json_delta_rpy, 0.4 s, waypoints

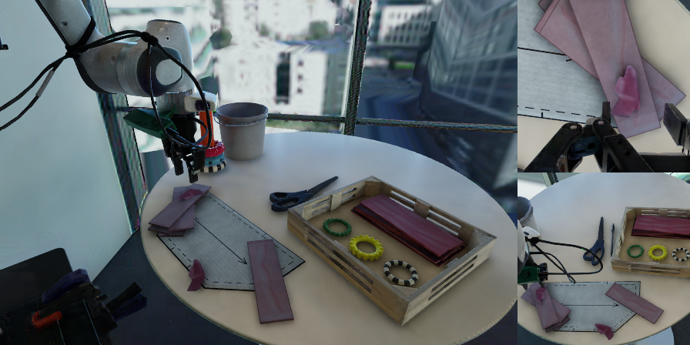R 492 230 81, -1 1 -100, -19 98 1, 53. Camera 202 -431 463, 54 69 -47, 78 -62 -1

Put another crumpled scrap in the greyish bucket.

{"arm": {"position": {"x": -7.2, "y": -6.1, "z": -52.8}, "rotation": {"roll": -0.6, "pitch": -0.5, "yaw": -3.5}, "grip": 0.60}}
